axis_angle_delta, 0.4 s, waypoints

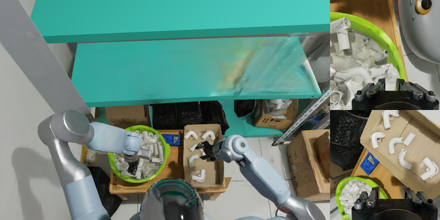R 405 -129 243, 27 37 -89, -75 -50 -44, 44. L 343 182 123, -13 3 -99, -97 21 14, 22. Camera -42 3 1428, 50 2 -87, 1 -100 -2

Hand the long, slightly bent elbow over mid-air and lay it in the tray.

right position: 0.0 0.0 0.0; rotation: 0.28 -0.12 -0.95 0.1; gripper: 4.4
left position: 2.5 -7.6 5.6; rotation: -0.68 -0.21 0.71 11.8; gripper: 0.0
